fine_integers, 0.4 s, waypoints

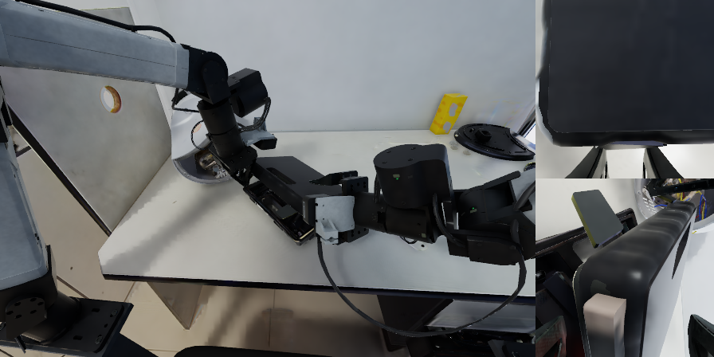R 219 -42 98, 58 69 -44, 56 7 83, 74. L 291 126 93, 11 -11 -99, -73 -69 0, 24. Camera -86 6 413, 76 12 -64, 11 -99 -6
21949,-4167,9814,13173,21725,15596,7427,29141,12620,9318,28217,-12173,2202,2398

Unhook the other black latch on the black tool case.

23213,-2824,9214,13214,21926,15509,7471,29125,12696,9254,28172,-12241,2130,56
